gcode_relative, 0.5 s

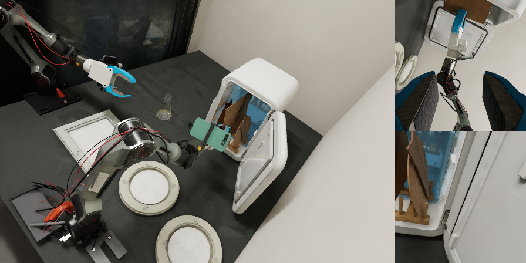R 595 -242 189, 93 33 -19, 36 -90 24, 3. L 269 46 234, 55 -84 -1, 36 22 91, 51. Camera -44 -707 863, 52 50 -69, 83 -50 27

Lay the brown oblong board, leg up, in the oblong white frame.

T1 G91 G1 X-53.4 Y-21.1 Z4.5 A0.0 B0.0 C-0.2 S0.0
T2 G91 G1 X0.0 Y0.0 Z0.0 A0.0 B0.0 C0.0 S50.3
